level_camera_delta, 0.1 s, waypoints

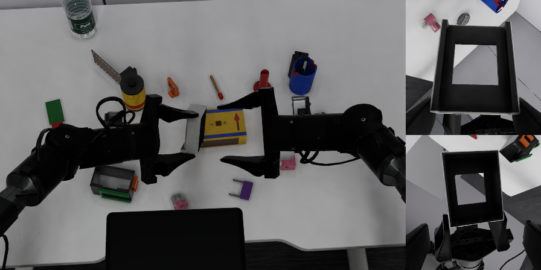R 43 893 449, -89 41 21, 9 60 -79, 82. L -25 904 451, 82 46 34, 8 -69 72, 65. Camera 1144, 0 89 45, 100 0 0

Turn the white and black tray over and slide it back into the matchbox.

R500500500501500500499 L506486494493490495488
